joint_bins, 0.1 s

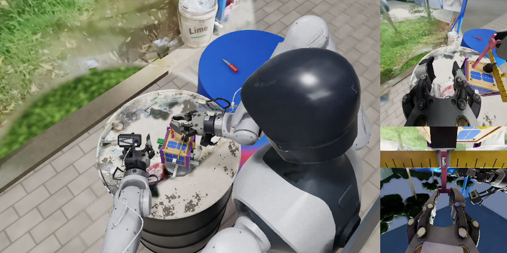R joints 51 -77 -49 -134 -107 -36 57, 419 25 280, 84 49 -25, -51 86 -1, 26. L joints -10 -20 28 -118 11 5 15, 476 130 236, 70 -69 -18, -70 -71 0, 41. Camera -13 398 1192, 36 -37 -86, -72 -70 0

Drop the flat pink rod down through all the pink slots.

127 127 128 128 129 128 130 0 128 128 128 128 128 128 128 89
